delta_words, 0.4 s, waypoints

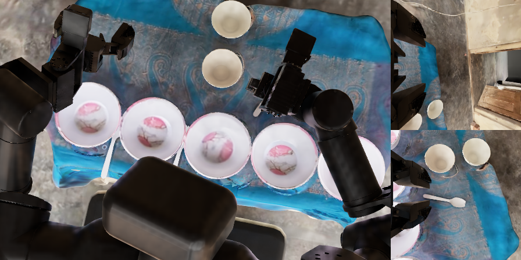R 166 1323 302, 0 98 20, 91 9 -41, 29. L -188 1183 439, 24 60 76, 95 2 -32, 82. Camera 1422, 0 99 16, 100 0 0

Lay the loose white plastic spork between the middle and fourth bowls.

R left 17 down 28 near 9 tipnear 12 cw 11 tipleft 1 close 4
